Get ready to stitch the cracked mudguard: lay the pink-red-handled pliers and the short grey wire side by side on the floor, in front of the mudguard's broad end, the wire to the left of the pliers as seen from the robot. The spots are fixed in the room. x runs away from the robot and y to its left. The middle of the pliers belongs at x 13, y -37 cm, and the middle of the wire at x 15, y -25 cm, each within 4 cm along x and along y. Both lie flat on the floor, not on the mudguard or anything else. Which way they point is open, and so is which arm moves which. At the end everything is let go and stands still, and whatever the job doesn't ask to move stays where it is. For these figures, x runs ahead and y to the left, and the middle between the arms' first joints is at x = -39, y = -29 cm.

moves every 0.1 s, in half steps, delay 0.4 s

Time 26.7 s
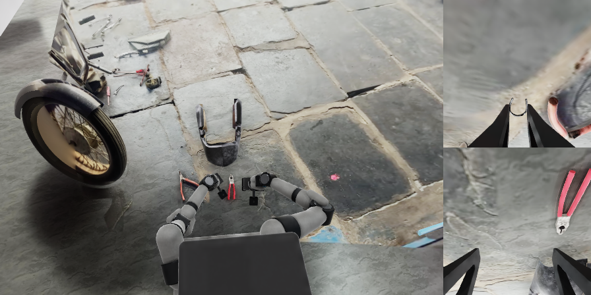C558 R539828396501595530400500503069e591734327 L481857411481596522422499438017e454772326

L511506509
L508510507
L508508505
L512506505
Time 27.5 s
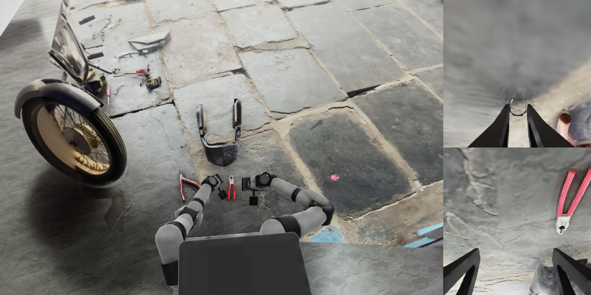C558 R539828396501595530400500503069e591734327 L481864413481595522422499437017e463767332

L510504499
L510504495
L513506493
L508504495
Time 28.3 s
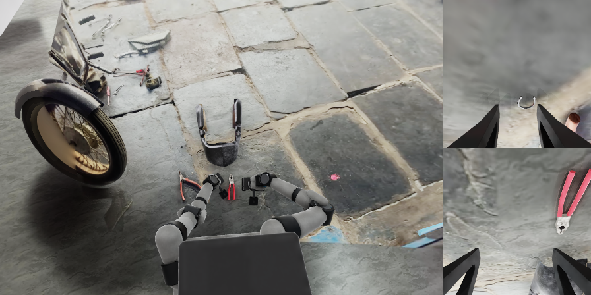C558 R539828396501595530400500503069e591734327 L482864414481595524422501437036e466765333

hold
L496500502
hold
hold
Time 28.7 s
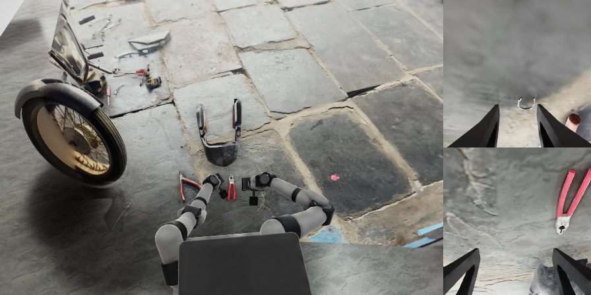C558 R539828396501595530400500503069e591734327 L483864414482595524422501437036e466765333

L504482500
L502480498
L482464503
L471434506502496506500
L485420491
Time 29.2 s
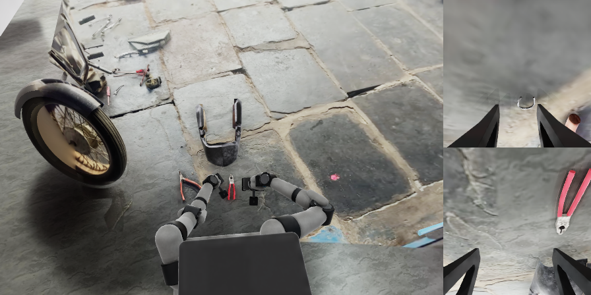C558 R539828396501595530400500503069e591734327 L484865413483596524422502437036e465765333

L478420472
L466426451
L464452447e416486469
L467470455e440482477
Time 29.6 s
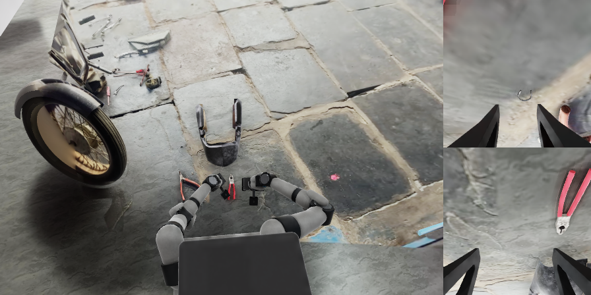C558 R539828396501595530400500503069e591734327 L486857411484596523421501438036e453766330

L480482478
L488488497
L496494504
L496494504
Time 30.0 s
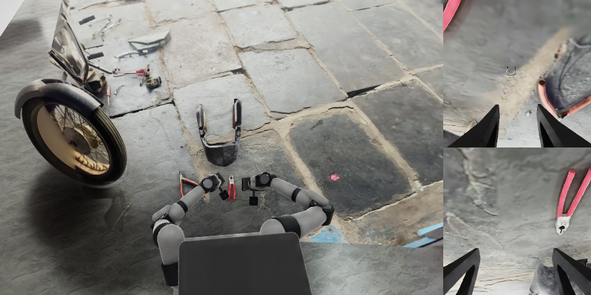C558 R539828396501595530400500503069e591734327 L483843402483596524421501439036e437765324

L498494504
L498494504
L498496504
L498496502
hold
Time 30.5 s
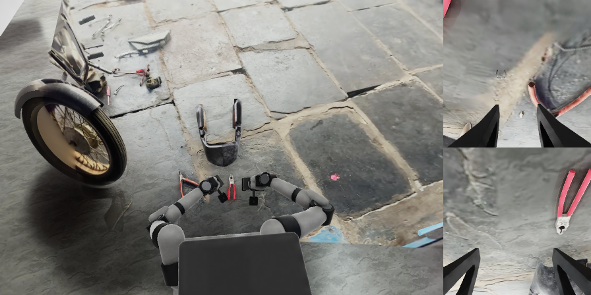C558 R539828396501595530400500503069e591734327 L482842400482596523421500439036e434764322

hold
hold
hold
hold
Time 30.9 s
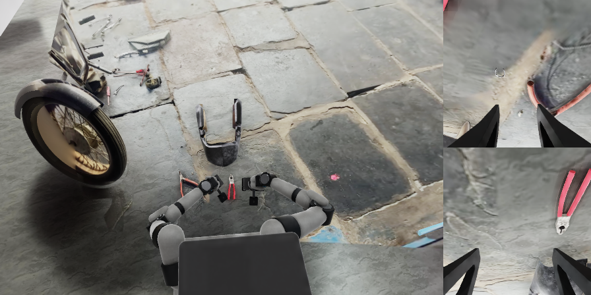C558 R539828396501595530400500503069e591734327 L481842400482596523422500438036e434764322

hold
hold
hold
hold
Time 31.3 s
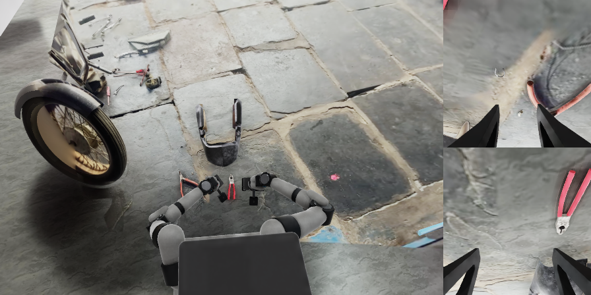C558 R539828396501595530400500503069e591734327 L481842400482596523422500438036e434764322

hold
hold
hold
hold
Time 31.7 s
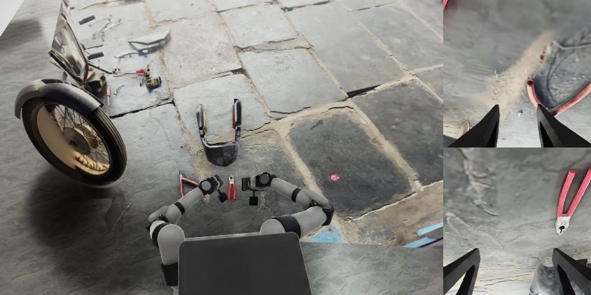C558 R539828396501595530400500503069e591734327 L481842400482596523422500438036e434764322

done
